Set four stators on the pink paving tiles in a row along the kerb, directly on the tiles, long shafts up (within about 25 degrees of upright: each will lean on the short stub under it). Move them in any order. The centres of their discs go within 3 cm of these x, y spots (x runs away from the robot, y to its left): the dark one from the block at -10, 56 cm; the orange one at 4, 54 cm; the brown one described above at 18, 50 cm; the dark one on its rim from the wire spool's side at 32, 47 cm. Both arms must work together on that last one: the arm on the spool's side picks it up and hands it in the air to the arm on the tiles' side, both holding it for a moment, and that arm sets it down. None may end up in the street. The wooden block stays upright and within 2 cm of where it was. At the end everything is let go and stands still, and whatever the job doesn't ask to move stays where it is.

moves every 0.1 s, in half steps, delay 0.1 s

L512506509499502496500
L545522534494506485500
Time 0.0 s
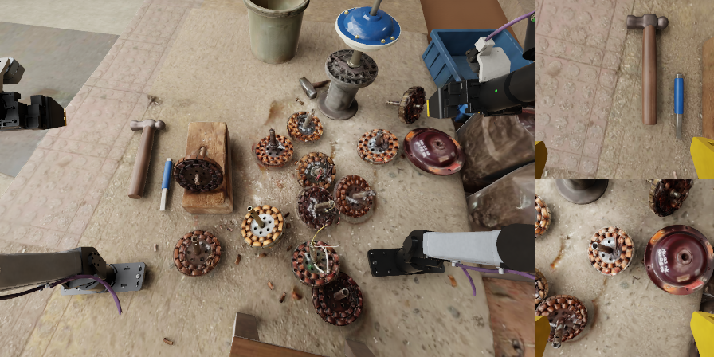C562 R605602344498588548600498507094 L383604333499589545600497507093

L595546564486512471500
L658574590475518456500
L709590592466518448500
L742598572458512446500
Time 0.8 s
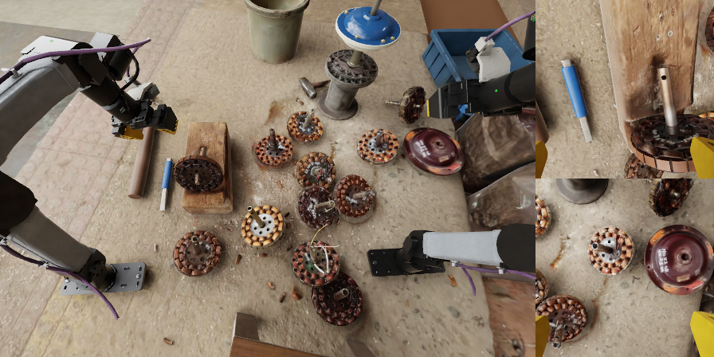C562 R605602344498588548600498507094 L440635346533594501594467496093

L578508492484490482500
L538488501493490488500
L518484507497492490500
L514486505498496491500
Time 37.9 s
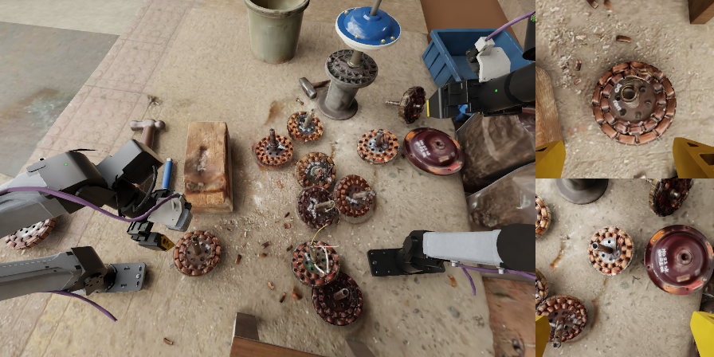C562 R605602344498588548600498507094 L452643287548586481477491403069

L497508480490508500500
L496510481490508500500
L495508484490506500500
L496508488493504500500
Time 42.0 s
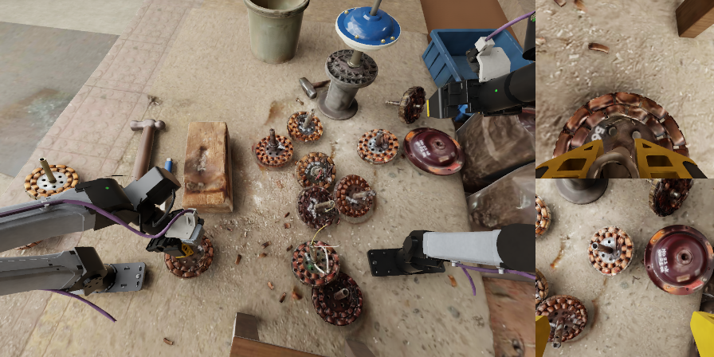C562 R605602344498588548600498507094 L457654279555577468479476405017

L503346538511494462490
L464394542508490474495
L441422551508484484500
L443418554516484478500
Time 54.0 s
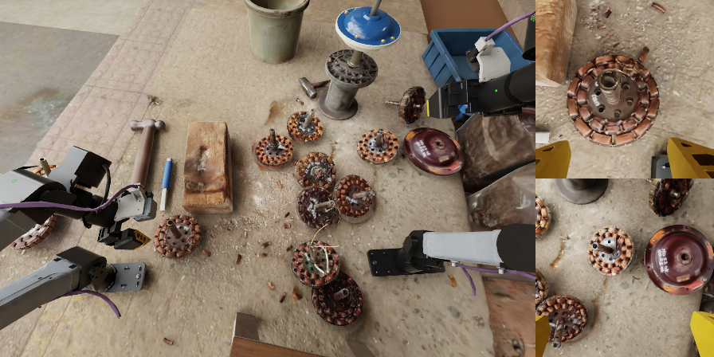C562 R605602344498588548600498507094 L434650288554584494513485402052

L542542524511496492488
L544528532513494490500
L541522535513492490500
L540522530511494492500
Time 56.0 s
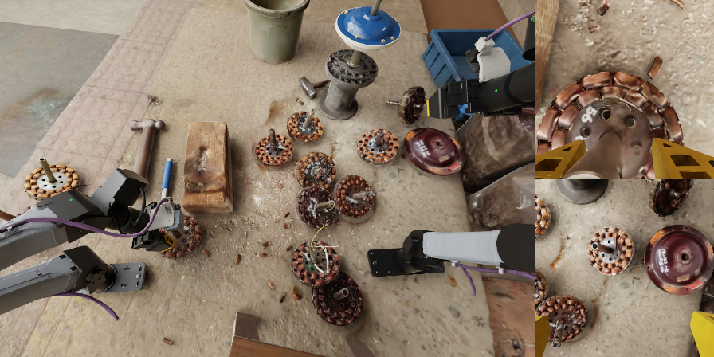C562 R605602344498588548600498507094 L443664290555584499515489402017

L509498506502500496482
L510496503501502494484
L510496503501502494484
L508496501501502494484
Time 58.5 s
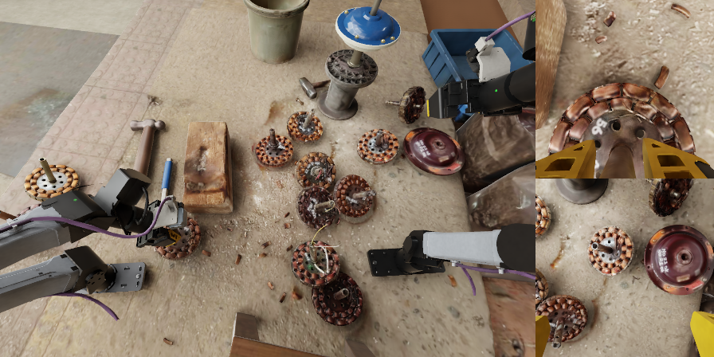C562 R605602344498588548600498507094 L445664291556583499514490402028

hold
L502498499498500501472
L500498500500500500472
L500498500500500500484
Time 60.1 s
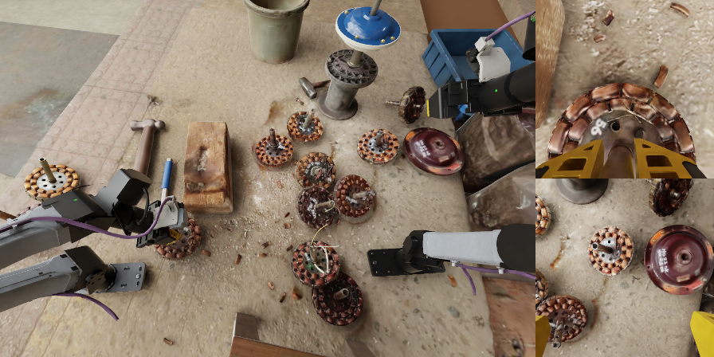C562 R605602344498588548600498507094 L445664290554584498514489402017

L506444495
L514436502506500491490
L520432510509500486490
L527430517511500482490
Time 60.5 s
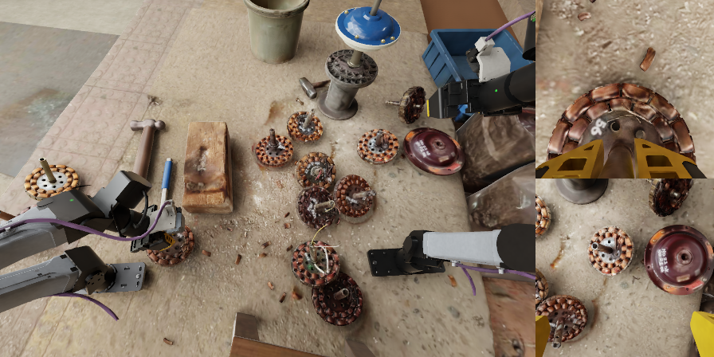C562 R605602344498588548600498507094 L442664286548587494515484402017

L532430523515500479490
L535430527516500478490
L536434528516500478490
L536436528516500478490
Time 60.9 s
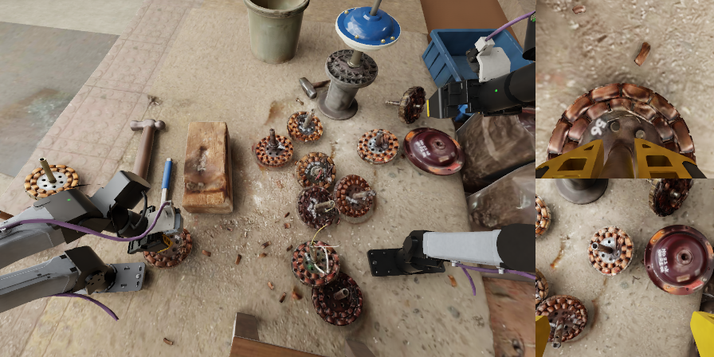C562 R605602344498588548600498507094 L441663286548588493516484403017

L535438527516500478490
L535438527515502477490
L535442527516502478490
L528456521511502482490
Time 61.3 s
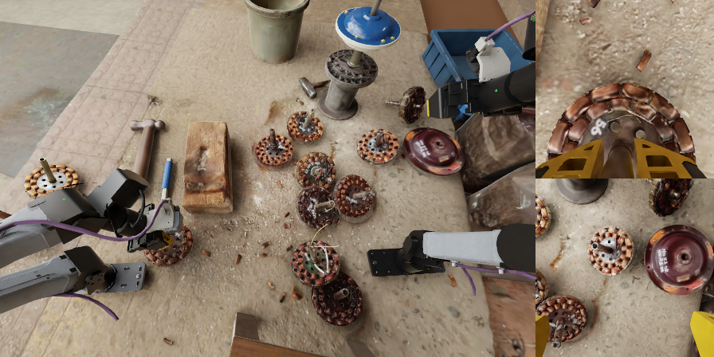C562 R605602344498588548600498507094 L443659288551586497516488402017

L520474510505502486490
L512488503501502492490
L511494502501502492490
L508494504502502493490
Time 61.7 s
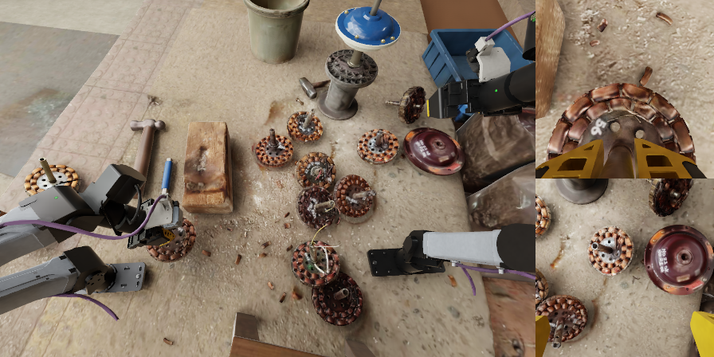C562 R605602344498588548600498507094 L445656288554584498515488402017

L506496505
L506496505
L505498506
L504498505
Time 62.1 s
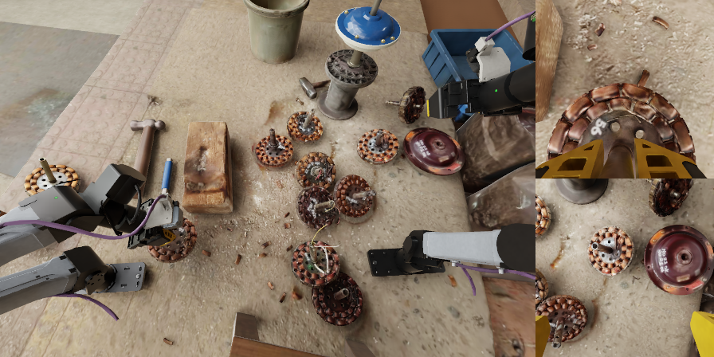C562 R605602344498588548600498507094 L446655288556583498514488402017

L502500503
hold
hold
hold
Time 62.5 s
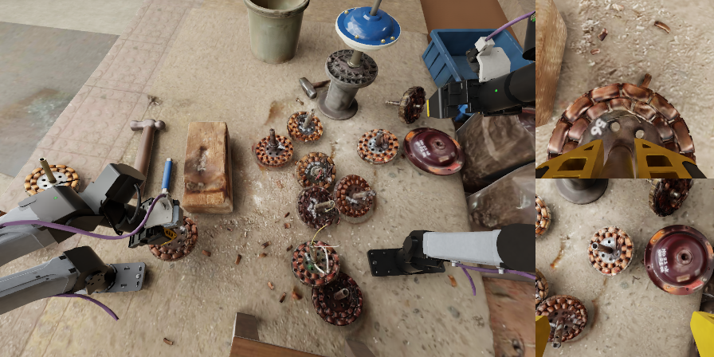C562 R605602344498588548600498507094 L446655289556583499514489402017

L497504500
L497498500
L497492500
L499474498
L499458498
L499434498
L498418497
L490414493
L483416487492500506490
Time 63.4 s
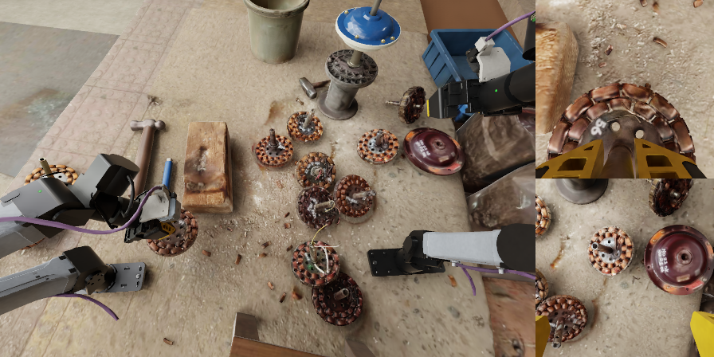C562 R605602344498588548600498507094 L448641291559581502514492401017

L474426492488500507490
L469432495484500505490
L471450504481502504490
L476466508480504503490
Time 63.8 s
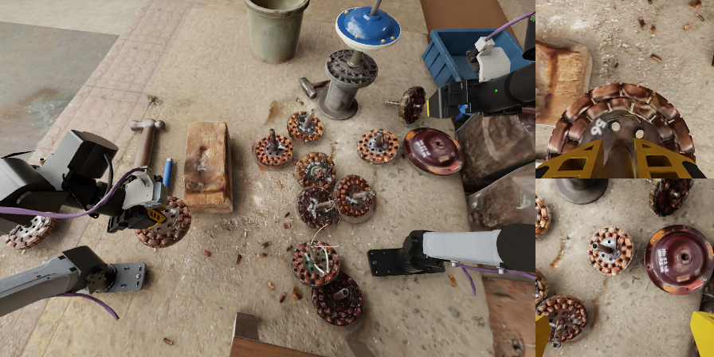C562 R605602344498588548600498507094 L445630294560580503517492402017

L482484499480508503490
L487492490481508501490
L493498478483508500490
L497498472481508501490
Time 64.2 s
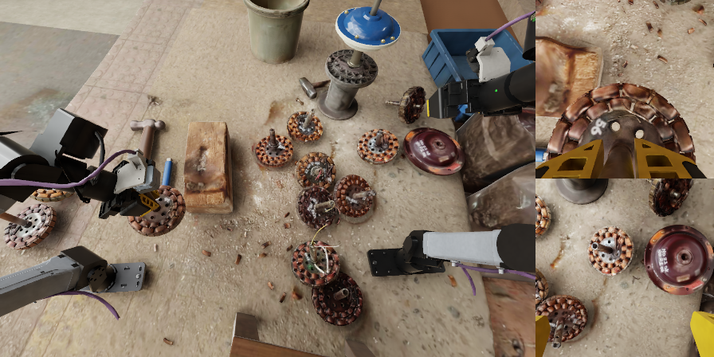C562 R605602344498588548600498507094 L443627298561580502516490402017

L497498472481506501490
L497500475482504503490
L498500477484504502490
L496500478484502502490
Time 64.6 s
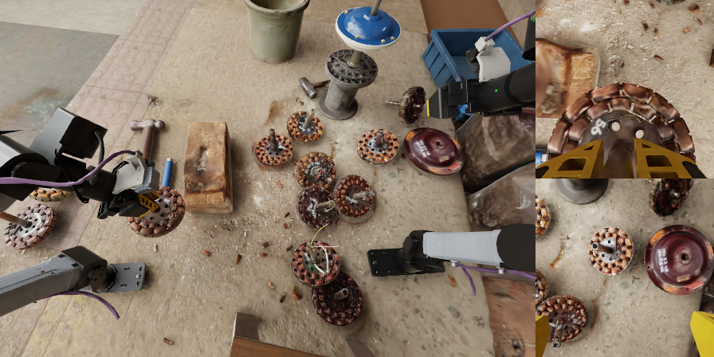C562 R605602344498588548600498507094 L443627297561579500514489402017

L497500480484502502490
L496502481487502502490
L497504485490500503490
L496504488494500502490
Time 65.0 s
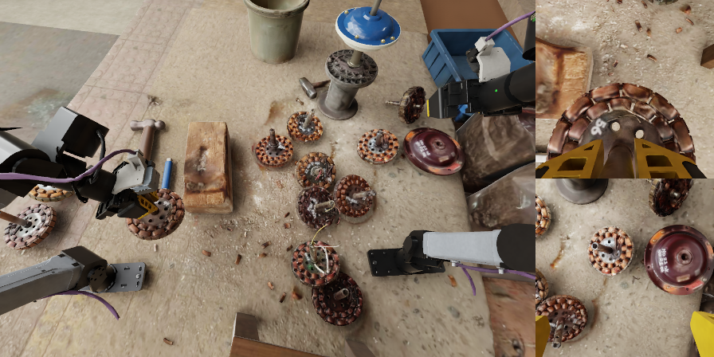C562 R605602344498588548600498507094 L443627295560580495513484402017

L497504492
L499502496
hold
hold
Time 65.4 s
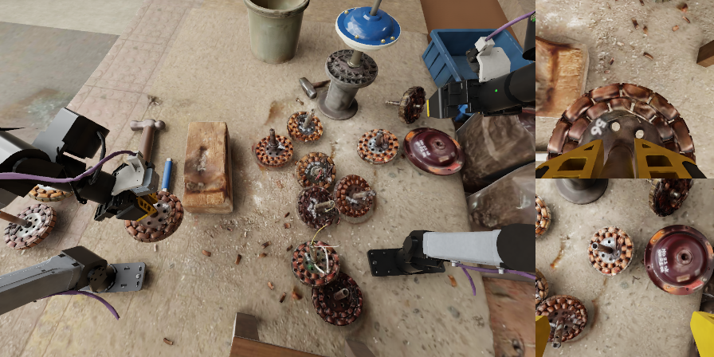C562 R605602344498588548600498507094 L443627295560580495513483402017

hold
L499502508500498500490
L496502538503490500490
L489502583507480502490
L475504638514468505490
L455504688525460507490
L423510729534454509490
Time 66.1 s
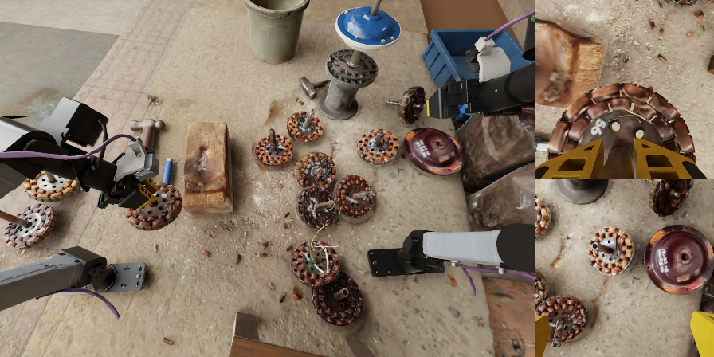C562 R605602344498588548600498507094 L439628309559580501529480406017

L382518751541448515490
L403516686536464515490
L368524682537462523490
L328532677533456528490
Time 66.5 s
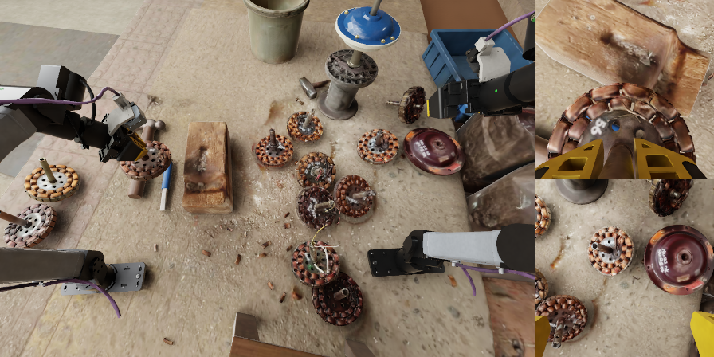C562 R605602344498588548600498507094 L423633340553581525552491415017

L273544688530448527490
L313534651531460529490
L291534635533460535490
L282532606529460539490
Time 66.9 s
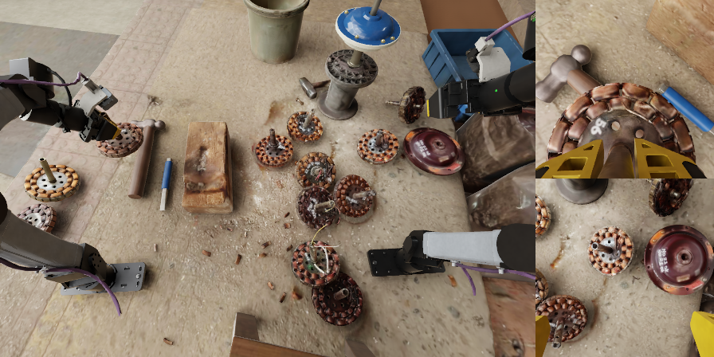C562 R605602344498588548600498507094 L390643362538583541575499434017

L263538593525458534490
L251544577525458537490
L278532557524464539490
L343508539520476537490
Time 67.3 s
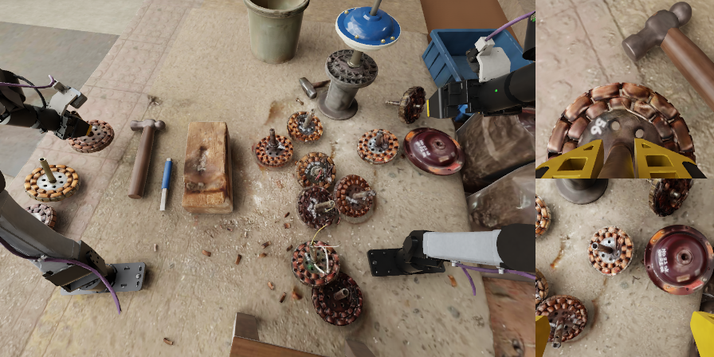C562 R605602344498588548600498507094 L357655369522583550588505452017

L411484534518490534490
L460468537516500528490
L476464538516502525490
L475466536515502524490
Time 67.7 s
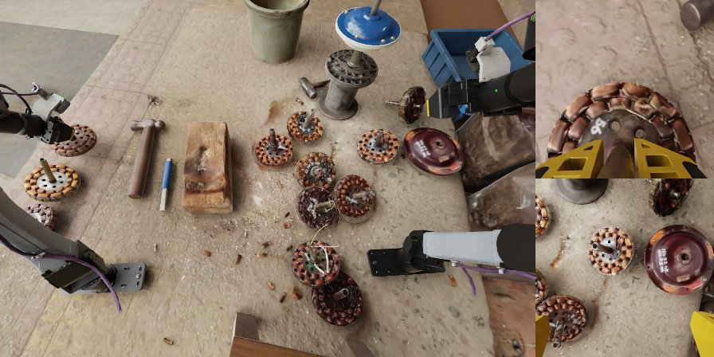C562 R605602344498588548600498507094 L352656369519584551589508454017

L474470532515500524490
L471470531515500524490
L471472529514500522490
L472474526513498520490
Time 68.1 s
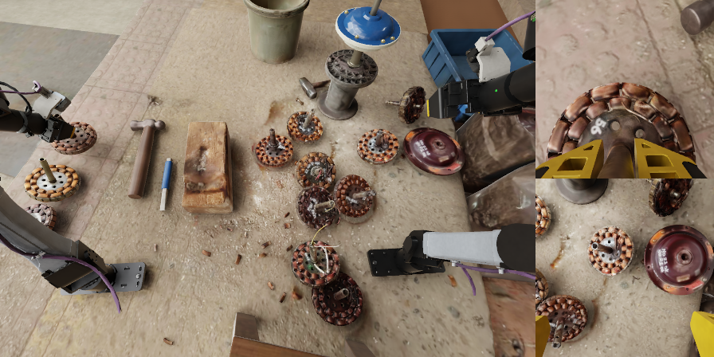C562 R605602344498588548600498507094 L352655370517583553588511453017

L475478521510498517490
L478482514510498513490
L486486508506498508490
L492488503504498505490
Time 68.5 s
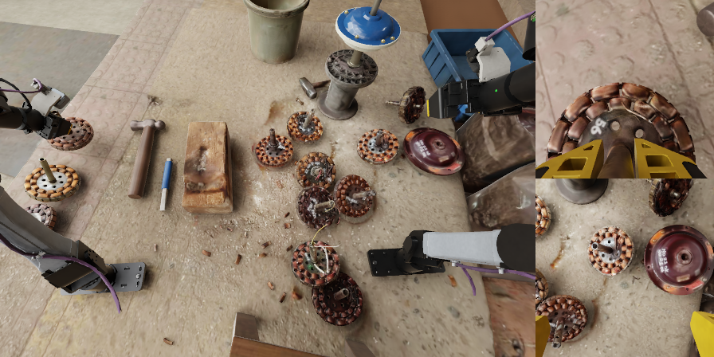C562 R605602344498588548600498507094 L349653373512582555587519454017

L496490501
L497490500
L498490501
L500490500
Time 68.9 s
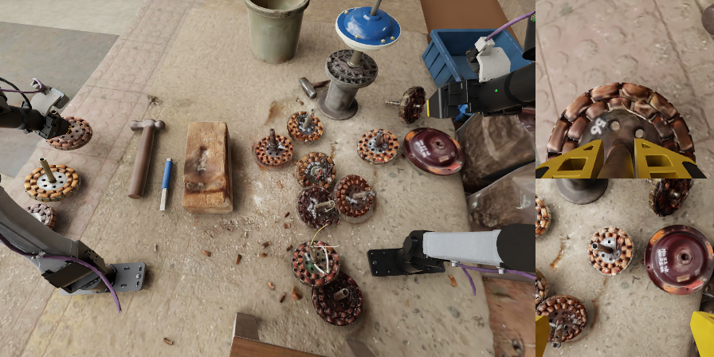C562 R605602344498588548600498507094 L349653373511582555587519454017

L500518500
L500548500
L499560498
L504574492
L510578483491500494490
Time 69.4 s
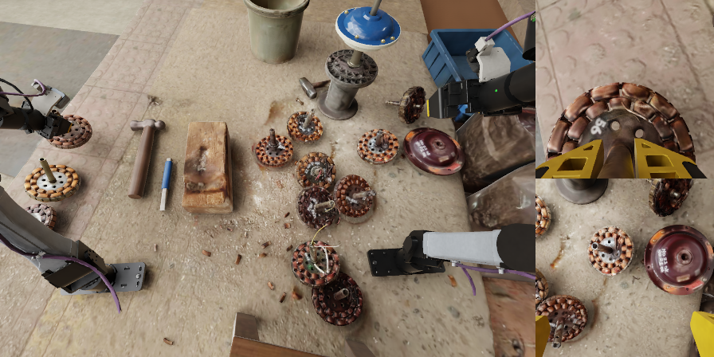C562 R605602344498588548600498507094 L348655374509580559586523455017

L510582480490500493490
L515598464479498488490
L522616449468496484490
L524622442463496483490
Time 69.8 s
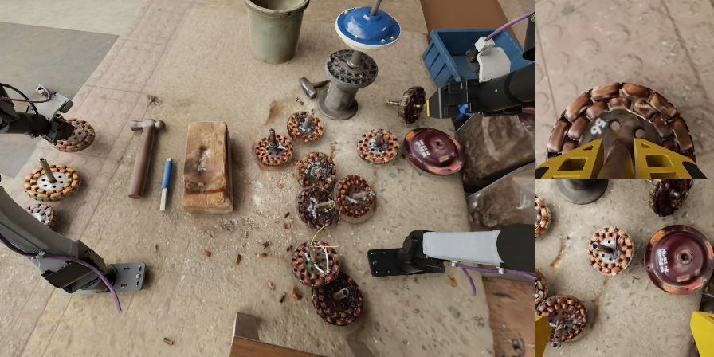C562 R605602344498588548600498507094 L349660373509581557587522455017

L522612446465496483536
L522596449469496485536
L524584452472498486528
L534596435463498480500
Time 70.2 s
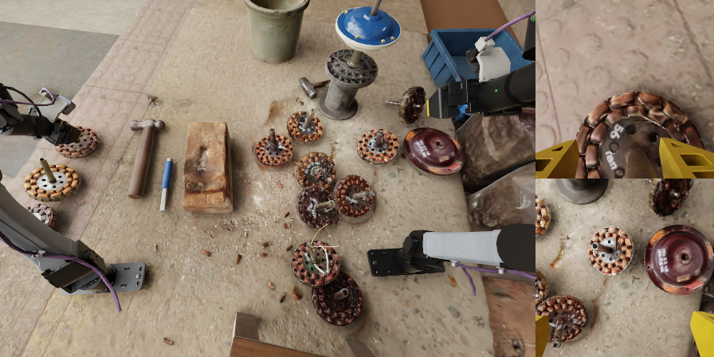C562 R605602344498588548600498507094 L346659376506579561586527457051

L538606427458498476500
L540606426458498476500
L532574442469498481519
L522540456481500484519
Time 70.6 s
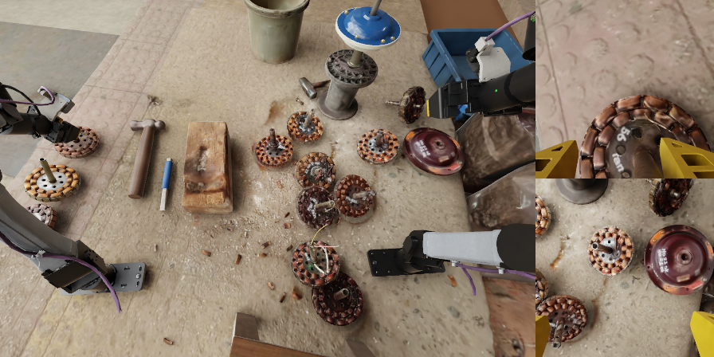C562 R605602344498588548600498507094 L347661375506580560586526456065

L516488451489500488510
L511444444494502489500
L526410441501498482500
L542396439506494471500
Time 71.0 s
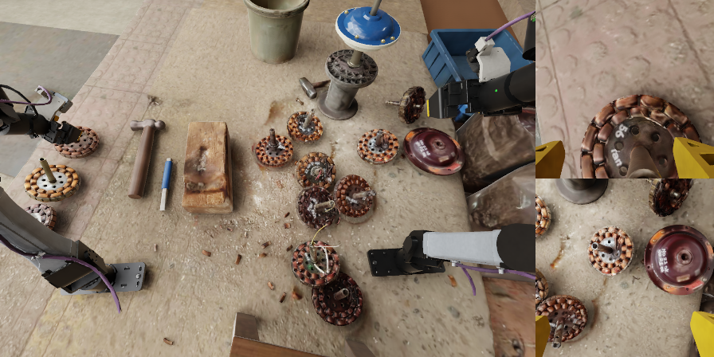C562 R605602344498588548600498507094 L346652374506576564586529457070

L566410454507494460500
L581436465508494450500
L589460472504496442500
L589472476504496438500
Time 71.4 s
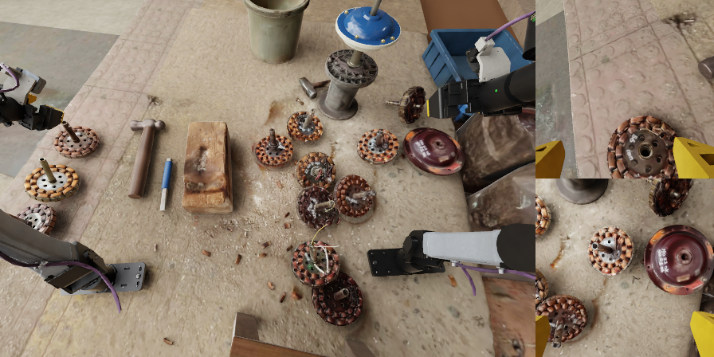C562 R605602344498588548600498507094 L354630372514562577590524463070

L587472486503498440500
L583468491506502444500
L568478492503502453500
L553494488497502462500
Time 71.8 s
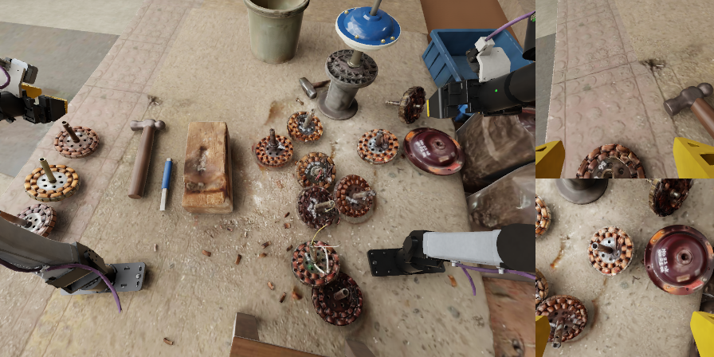C562 R605602344498588548600498507094 L363622373526551582593511464070

L537512485491500472500
L527524485488500477500
L521530482487500482500
L520532483484500485500
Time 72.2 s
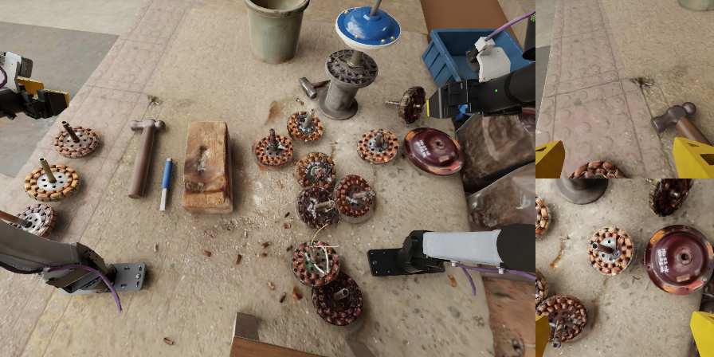C562 R605602344498588548600498507094 L365620373529547583593507464070

L519532481485500486500
L517532483485500486500
L517532483485500486500
L514524485487500490500
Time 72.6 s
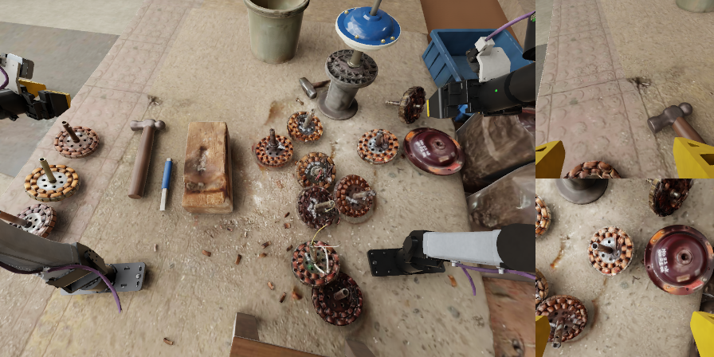C562 R605602344498588548600498507094 L366622373530548582593504464070

L509518488490500493500
L506512491492500496500
L502506493
L500504497
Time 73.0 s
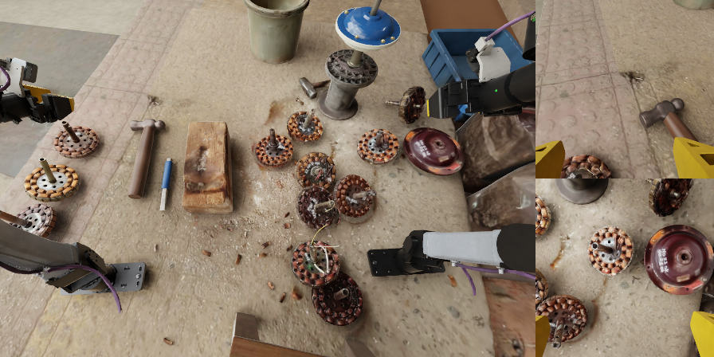C562 R605602344498588548600498507094 L367624371532551580593498464070

hold
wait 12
R502502506
R507508522500492497500
R516516548500484493500
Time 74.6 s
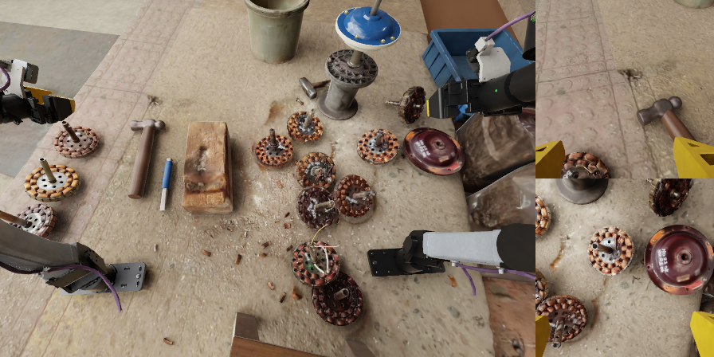C562 R605602344498588547600498507094 L367624371532551580593498464070

R529528580500476490500
R539540610500466487500
R549544630507456485500
R556552640510448483500
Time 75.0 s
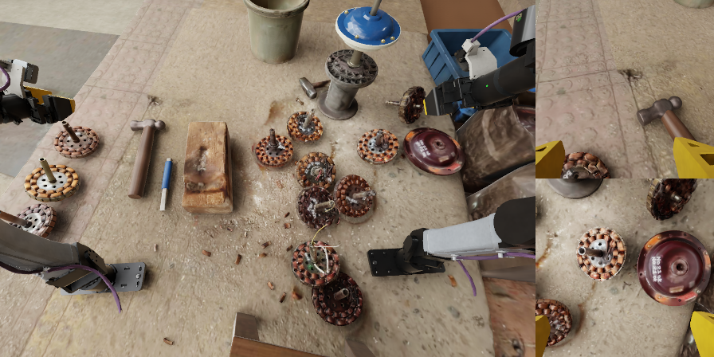C562 R611610356498591541598494518094 L367624371532551580593498464070

R564562644514444482500
R571574644514440482500
R577586637516438481500
R579590628517438483500
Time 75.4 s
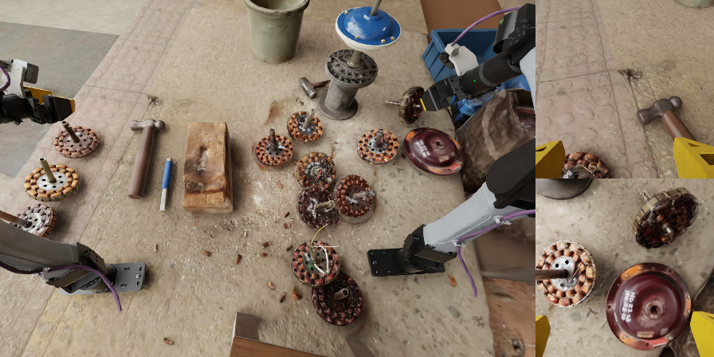C562 R624625376495591540590487541094 L367624371532551580593498464070

R576592613517440483500
R570586598518444484500
R558576579519450486500
R544560562517458490500
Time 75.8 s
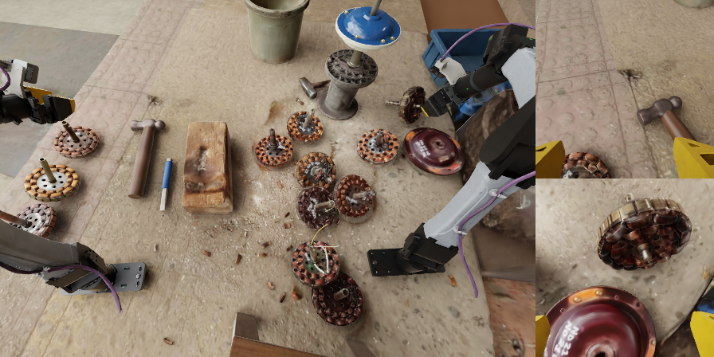C562 R636642389492591541577480561094 L367624371532551580593498464070

R528536549515470494500
R512514536513478498500
R502500526510486500500
R497498520508490501500
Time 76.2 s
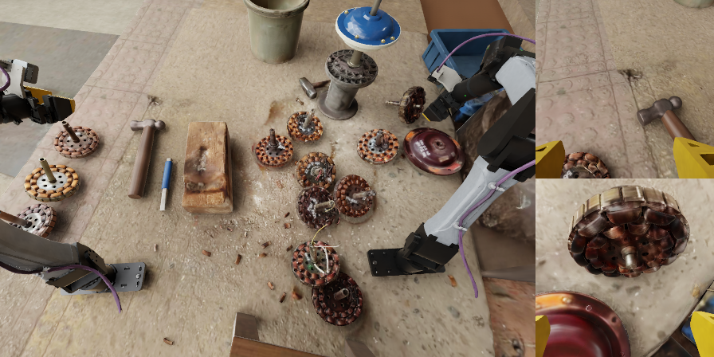C562 R640647392491590543569475567094 L367624371532551580593498464070

R497500517507494502500
R498502514505494504500
R497504512504494505500
R497504510502496503500
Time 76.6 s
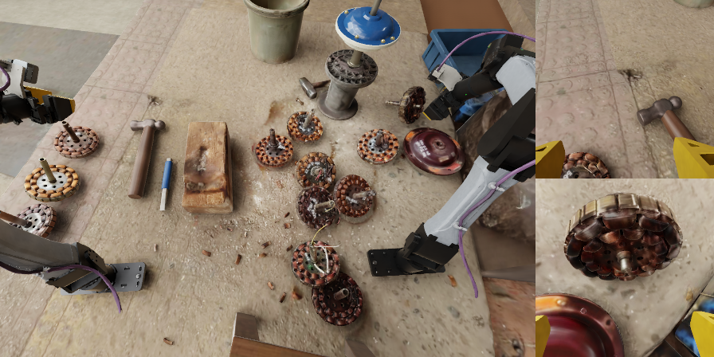C562 R640646394490589545568473568094 L367624371532551580593498464070

R499506506
R500506503
hold
hold
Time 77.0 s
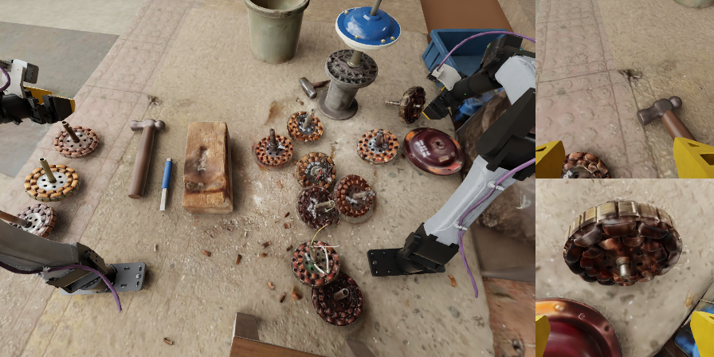C562 R639647394488588545567474569094 L367624371532551580593498464070

hold
hold
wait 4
R502514509504492499500
R501530519509484498500
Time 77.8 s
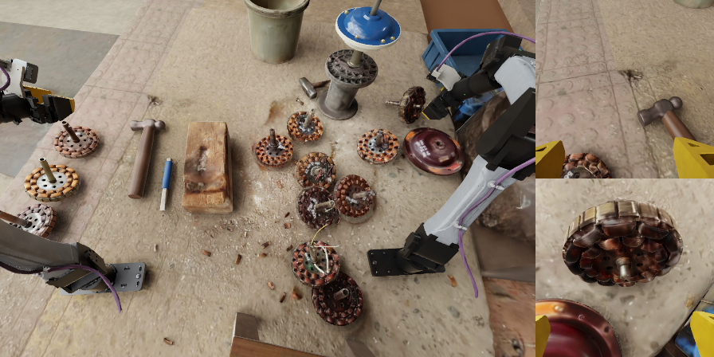C562 R640647395488588546567473569094 L367624371532551580593499464070

R500550527512476499460
R497562530512474499460
R493556520507478500460
R488552514503486500478
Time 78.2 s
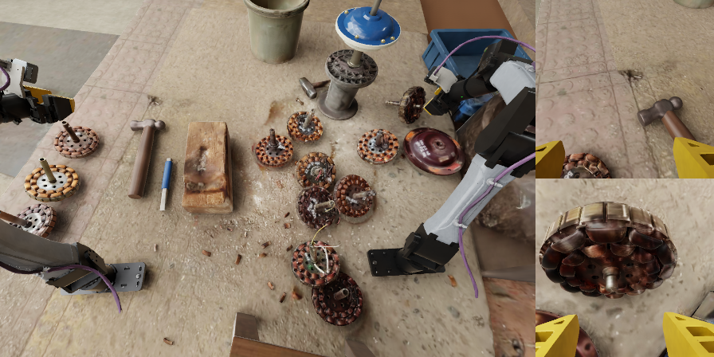C562 R641653400485585551559467574039 L367624371532551580593499464070

R486544511501492502488
R484542509
R482544506497496502500
R484540499495496504500
